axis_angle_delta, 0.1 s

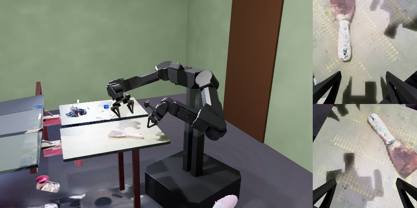R 583 -57 95, -3 56 -83, 100 6 1, 99. L 531 134 77, 31 -47 -83, -83 -55 0, 74. Base. Camera 1528 1406 794, -59 -73 -34, -77 63 0

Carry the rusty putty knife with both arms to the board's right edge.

right position: 0.0 0.0 0.0; rotation: -0.35 -0.54 0.76 0.1
left position: 0.0 0.0 0.0; gripper: 7.5
base: 0.8 -0.5 0.5
